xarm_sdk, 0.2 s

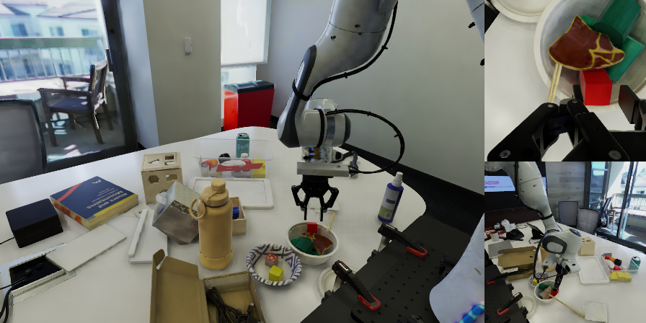R 411 -108 97, -25 19 -95, 76 65 -7, 43. Camera 31 519 634, 67 -59 -46, -65 -76 3
arm.set_servo_cartesian([411.4, -108.4, 97.1, -175.9, -17.8, 129.2])
arm.set_gripper_position(411)

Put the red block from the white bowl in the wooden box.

arm.set_servo_cartesian([409.9, -106.5, 90.6, -174.5, -17.2, 127.8])
arm.set_gripper_position(409)
